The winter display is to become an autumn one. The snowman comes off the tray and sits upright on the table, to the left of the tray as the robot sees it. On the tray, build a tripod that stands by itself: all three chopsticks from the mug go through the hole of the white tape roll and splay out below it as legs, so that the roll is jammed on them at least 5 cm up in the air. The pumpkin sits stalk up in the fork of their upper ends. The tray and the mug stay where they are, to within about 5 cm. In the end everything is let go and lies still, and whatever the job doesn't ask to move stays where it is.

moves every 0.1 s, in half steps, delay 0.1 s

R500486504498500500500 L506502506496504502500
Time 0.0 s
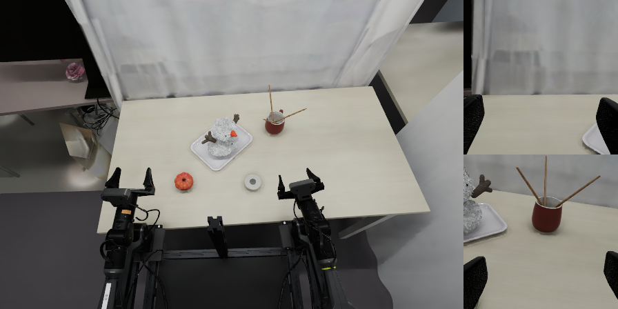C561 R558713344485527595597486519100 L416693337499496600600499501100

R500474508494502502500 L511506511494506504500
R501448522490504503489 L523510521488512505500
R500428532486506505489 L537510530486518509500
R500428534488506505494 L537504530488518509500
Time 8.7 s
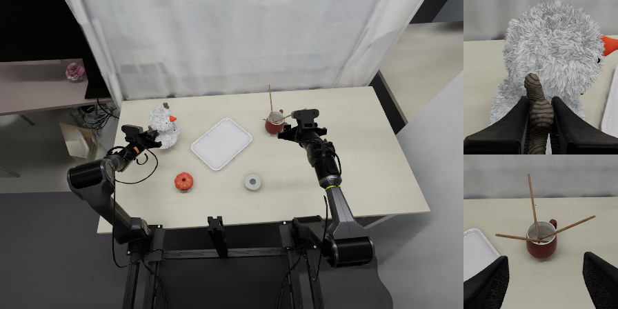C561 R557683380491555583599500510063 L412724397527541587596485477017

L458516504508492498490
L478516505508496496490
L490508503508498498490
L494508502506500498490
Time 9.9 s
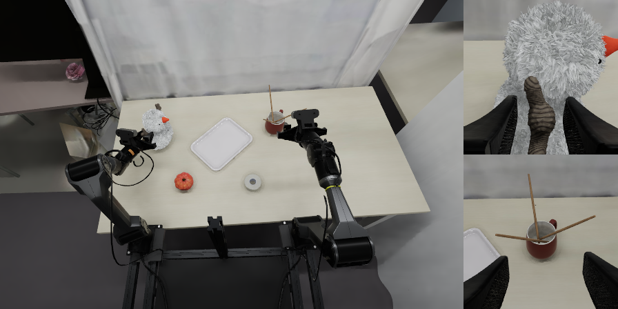C561 R557683380491555583599500510063 L407728398525538589597486479041

L500502496
L496490492500500498505
L495480486500500498505
L494458470502502498512
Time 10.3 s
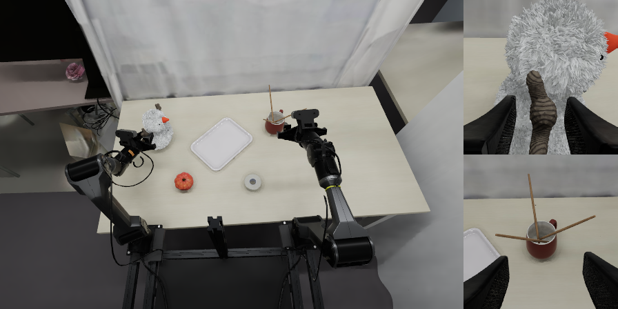C561 R557683380491555583599500510063 L406728397524538589597485480044

L494440456502502500510
L505438442502504502513
L517444435502506504509
L521458443502504506500
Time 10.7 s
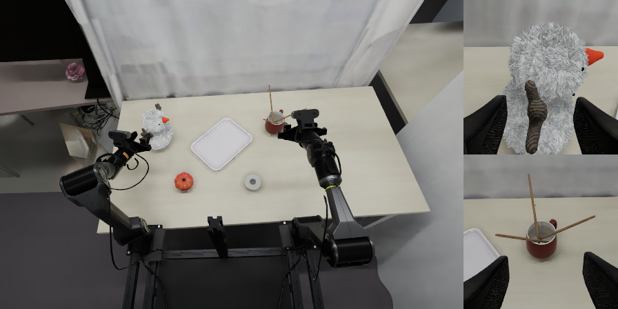C561 R557683380491555583599500510063 L405719390525536590597485479061

L533468442504506506500
L543474440506506508500
L551476435508508508500
L538480454506506508500
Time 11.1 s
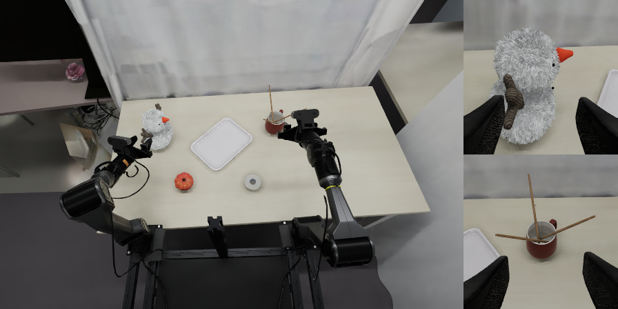C561 R557683380491555583599500510063 L410713380526534591597488477063

L546480456508510508508
L555478451512512509508
L563480439513514511500
L550482455512512509500
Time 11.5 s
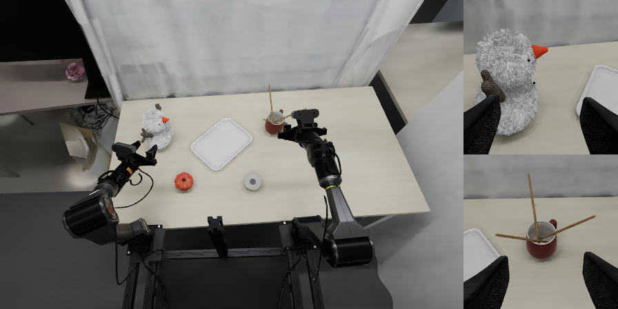C561 R557683380491555583599500510063 L419710370529531591596494472071

L552482459512514507500
L560482455514516507500
L571484448514520507500
L554486461512516507500
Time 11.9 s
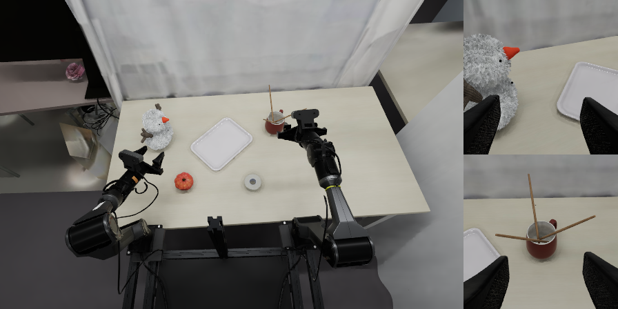C561 R557683380491555583599500510063 L428709363535527590593500464071

R499502510498500500500 L556490465510520505508
R497504520496500500500 L566494461508524504508
R495506524494498500500 L576496456508528504500
R490512546492496500492 L580502458506532504500
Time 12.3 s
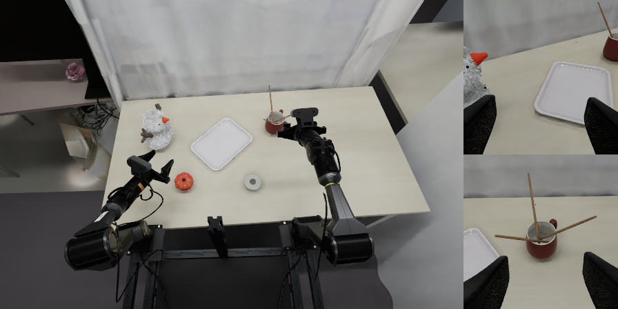C561 R557684382491557582599500510063 L438708356546524586588503452078

R485518563488496499492 L580510462502534504500
R485518565488494499500 L570510470500530504500
R482518569490494499495 L563514475498530504506
R482518573490494499500 L561518479494528504506
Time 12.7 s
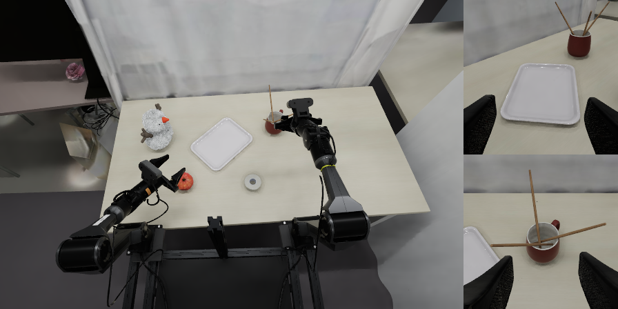C561 R555687392490562578599500513054 L449709351558524578579506439080

R480520579490494499500 L563520481492530504500
R485516557494494500500 L549510490496522502500
R483516557496494502500 L548510496496522502500
R483516565496494502500 L556512497496524502500
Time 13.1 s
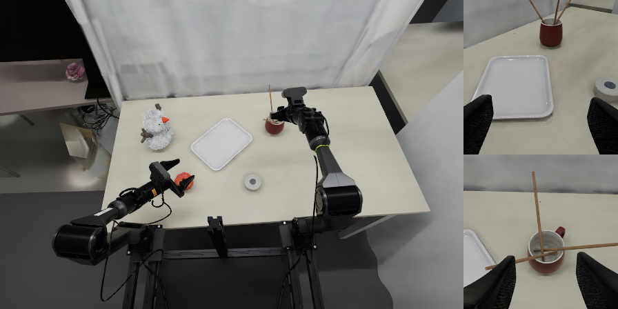C561 R552691404489566574599500515051 L458713348568529567569504428084

R480516577496492502500 L566516495494528502500
R485512557496494500500 L552510499496522502500
R485514557498494500492 L554514501496522502506
R485516565500494502492 L562518501496524504506
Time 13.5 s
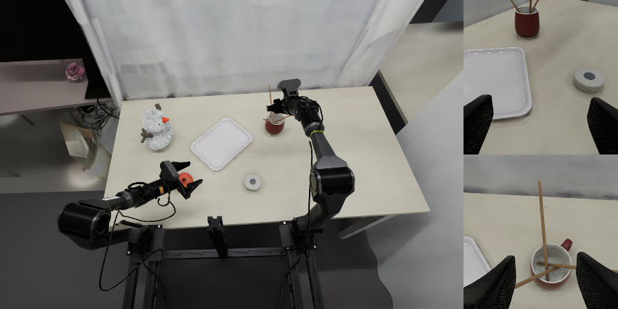C561 R550695416486568572598500519047 L467718346576535555558500419087

R482518577500494502495 L572524500496528504500
R485514557 L556516501498522502500
R487512559502494502495 L560520503498520502500
R485512565502494502500 L568526503498522502500
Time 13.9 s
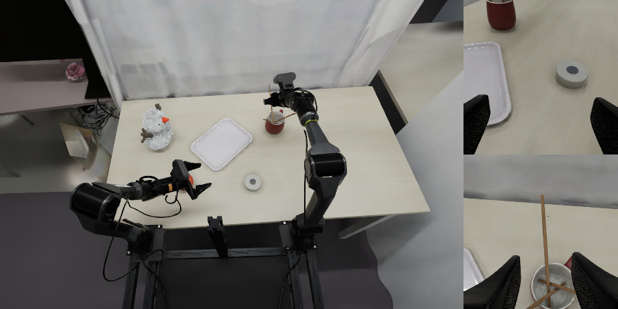C561 R547698426484568571598501521042 L475723346581539544549498413089

R482514577504492502500 L580532506498526504500
R487512557502494502500 L562522505500520502500
R489512552504494502500 L562524505502518502507
R489510556506496502500 L570532506502520502507
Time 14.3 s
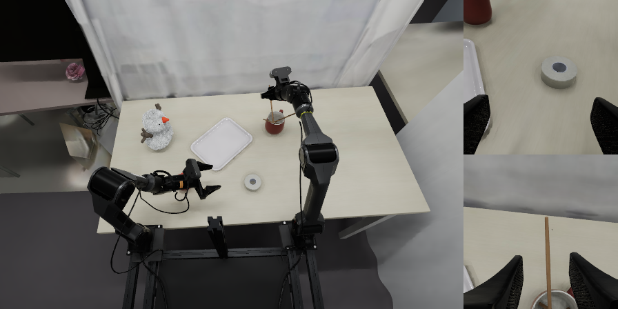C561 R544702438481567571597501525039 L485729346584543533538496408091

R489508564506494502500 L578536506502522502500
R492506548506496502500 L562524505502516500500
R494502532504496502495 L556520505504514498500
R497498522504498502495 L552518505504512498500
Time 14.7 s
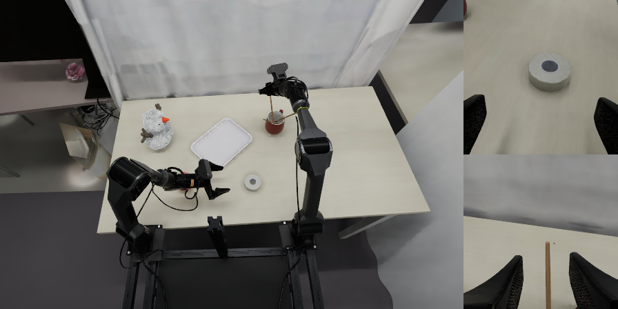C561 R542706447479566572596501528037 L496737347586545524529496404096

R497494518 L550516505504512498500
R499494514 L544512504504510498500
R499494512 L538508504504508498500
R499494510 L532506504504508498500
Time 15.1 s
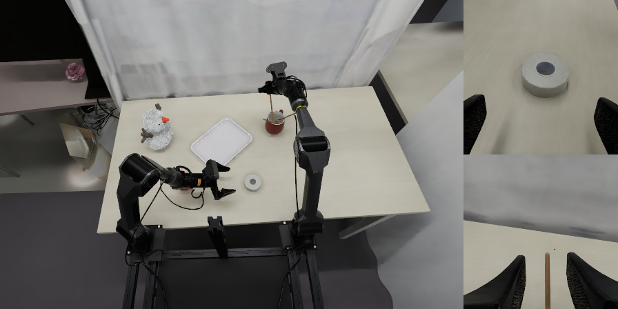C561 R542706450478565573596501528035 L501741348587545520524497403096

R500494504 L528504503504506498500
R500494502 L526502501504506498500
R500492500 L526502499504506498500
R500492500 L526502501504506498500
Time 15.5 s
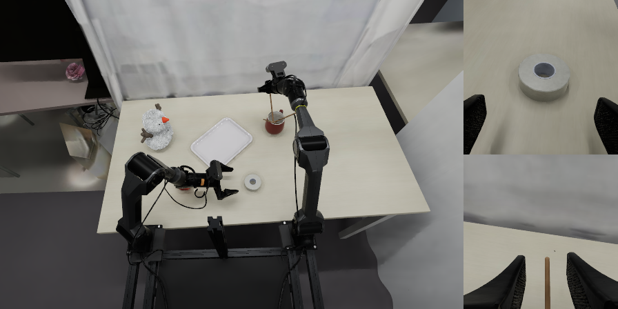C561 R542706451478565573596501528035 L504742348587545519522498403096

R500492500 L526502503504506496500
R500492500 L520498501504504496500
R500494500 L516494501
R500496498 L514490501
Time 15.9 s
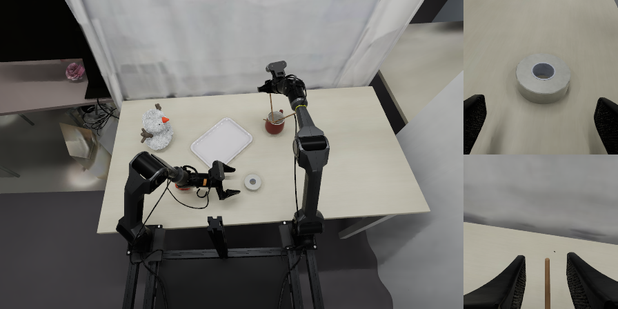C561 R542706451478565573596501528035 L506744348587545518521498402096

R502496500 L512490501
L512492499
L512490499
L510492501
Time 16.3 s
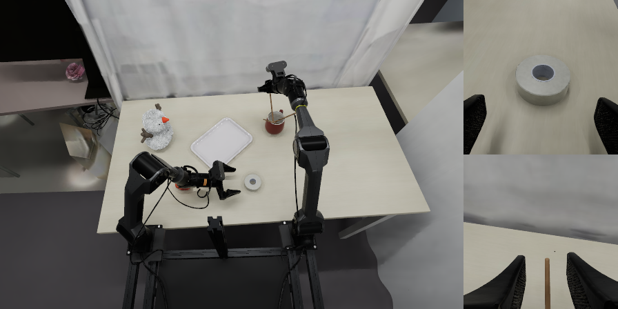C561 R542706451478565573596501528035 L506743348588545518521499402096

L506496500
hold
hold
hold
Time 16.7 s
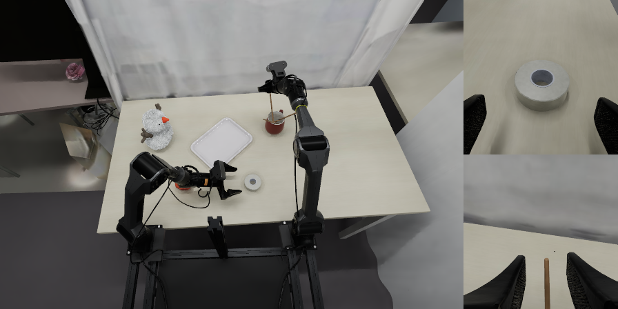C561 R542706451478565573596501528035 L507743348588544518520499402096

hold
R500504500 L508506500
R500510502 L514510503500502498500
R500526506 L532522506500502492500
R499542510 L544532506501500488500
R499554514 L558538509503500488500
